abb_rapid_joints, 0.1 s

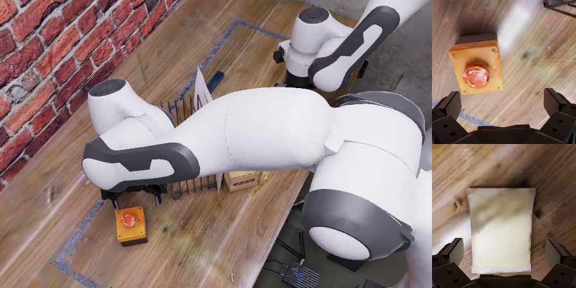R joints 8 10 -5 -150 1 160 -5, 431 -236 49, 0 -1 -100, -62 -78 1, 85. L joints 4 28 -4 -100 17 118 1, 617 306 141, -17 23 -96, -82 -57 1, 85. Camera 273 550 996, 26 -47 -84, -88 -48 0
T_ROB_R: MoveAbsJ [7.6,9.9,-4.9,-150.1,1.3,159.8,-5.1], vmax, fine, tool0;
T_ROB_R: g_MoveTo 84.9;
T_ROB_L: MoveAbsJ [4.3,28.4,-3.8,-100.2,17.1,117.6,1.4], vmax, fine, tool0;
T_ROB_L: g_MoveTo 85.0;

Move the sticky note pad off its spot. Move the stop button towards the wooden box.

T_ROB_R: MoveAbsJ [7.2,11.2,-4.3,-149.8,2.4,161.0,-6.5], vmax, fine, tool0;
T_ROB_L: MoveAbsJ [2.8,34.8,-2.7,-91.7,18.0,112.9,-1.1], vmax, fine, tool0;
